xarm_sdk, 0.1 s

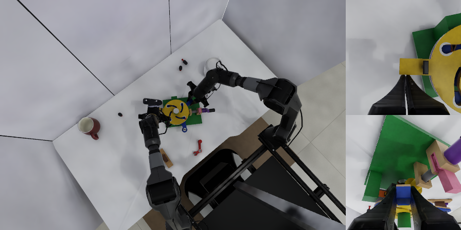R 381 -92 90, 3 50 -87, -100 7 1, 18. L 440 84 92, 26 -27 -93, -69 -72 1, 0. Camera 240 140 1022, 15 -12 -98, -63 -78 0
right.set_servo_cartesian([380.8, -92.0, 90.0, 179.6, 30.1, -94.1])
right.set_gripper_position(153)
left.set_servo_cartesian([439.7, 84.5, 91.8, 179.4, -22.0, -43.5])
left.set_gripper_position(0)

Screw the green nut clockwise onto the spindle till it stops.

right.set_servo_cartesian([380.8, -92.0, 90.0, 179.7, 30.1, -94.0])
right.set_gripper_position(32)
left.set_servo_cartesian([452.8, 72.5, 95.7, 179.4, -21.5, -41.5])
